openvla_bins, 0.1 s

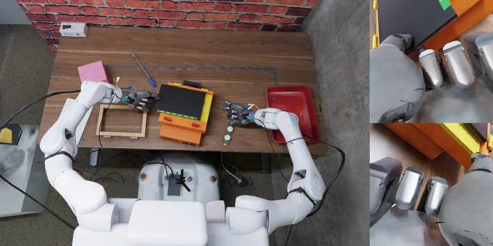R 184 -86 1312, -90 -32 29, -16 -37 -91, 61, tips -26 -121 250, -25 -196 252, -3 -137 150, 18 -140 143, 34 -152 127. L -122 -124 1308, 99 10 6, -9 35 93, 5, tips -39 159 232, -40 170 232, -19 146 142, 0 150 132, 19 159 122. Camera 1306, 1 -32 -95

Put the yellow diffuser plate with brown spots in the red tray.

128 128 128 128 128 128 169 128 128 128 128 128 128 128 128 128 128 128 128 128 128 128 129 128 128 128 128 128 0 128 128 128 128 128 128 128 128 128 128 128 128 128 128 128
